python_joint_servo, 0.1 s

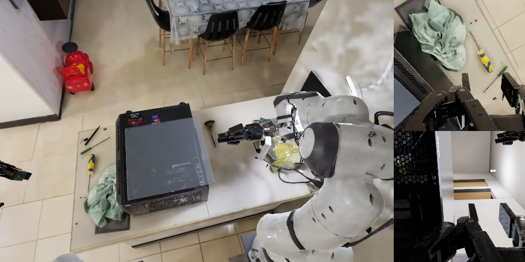R joints -29 13 8 -137 70 82 -63, 429 -197 258, 1 100 0, 0 0 100, 31. L joints 124 73 -135 -129 43 81 9, 352 462 423, 15 -9 -98, 53 85 0, 41. Camera 4 0 1041, 52 -12 -85, -22 -98 0
right.servo_j([-0.510, 0.223, 0.137, -2.397, 1.230, 1.425, -1.105])
right.gripper.move(0.031)
left.servo_j([2.168, 1.266, -2.351, -2.253, 0.758, 1.408, 0.166])
left.gripper.move(0.041)

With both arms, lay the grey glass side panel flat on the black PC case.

right.servo_j([-0.516, 0.216, 0.133, -2.392, 1.223, 1.412, -1.096])
right.gripper.move(0.030)
left.gripper.move(0.040)
